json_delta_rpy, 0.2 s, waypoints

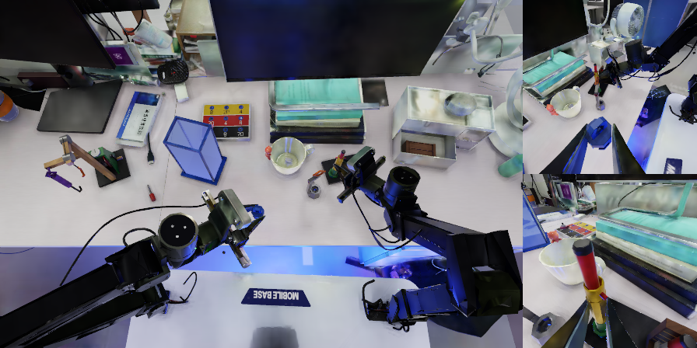R 365 -163 86, 69 66 -31, 69 -72 0, 17. L 176 47 247, 53 -78 -34, -83 -56 1, 25. Camera 7 5 866, 38 5 -92, 5 -100 -4

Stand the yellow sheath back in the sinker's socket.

{"right": {"grip": 0.00}, "left": {"rotation": {"roll": -0.1, "pitch": 0.0, "yaw": 0.0}, "grip": 0.00}}
